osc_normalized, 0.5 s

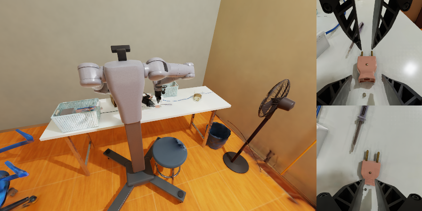R 290 -296 62, 1 0 -100, -100 0 -1, 13. L 294 -256 24, -10 -82 -57, -99 12 0, 42. Camera -785 19 783, 79 -24 -56, -28 -96 0

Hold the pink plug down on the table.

[0.002, 0.004, -0.052, 0.001, -0.006, 0.002, 0.70, -0.004, -0.023, -0.054, -0.002, -0.004, 0.000, -0.06]
